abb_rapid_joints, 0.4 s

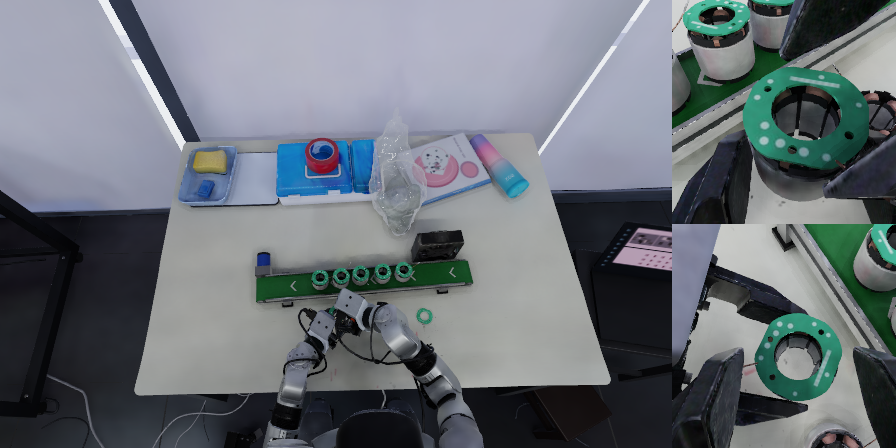R joints -47 -10 29 -4 0 71 43, 309 57 111, 28 65 -70, 91 -40 -1, 53. L joints -5 13 -10 -18 -1 37 -27, 312 63 73, 74 -52 -43, -57 -82 2, 44. Camera 51 51 1084, 46 1 -89, 0 -100 -2
T_ROB_R: MoveAbsJ [-46.8,-9.5,29.2,-4.2,-0.2,70.8,42.6], vmax, fine, tool0;
T_ROB_R: g_MoveTo 52.9;
T_ROB_L: MoveAbsJ [-5.1,13.3,-9.6,-18.2,-0.8,36.7,-26.5], vmax, fine, tool0;
T_ROB_L: g_MoveTo 44.2;

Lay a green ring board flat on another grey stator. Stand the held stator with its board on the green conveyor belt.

T_ROB_R: MoveAbsJ [-40.8,-22.0,24.9,-20.5,2.0,76.3,49.2], vmax, fine, tool0;
T_ROB_R: g_MoveTo 54.1;
T_ROB_L: g_MoveTo 33.3;
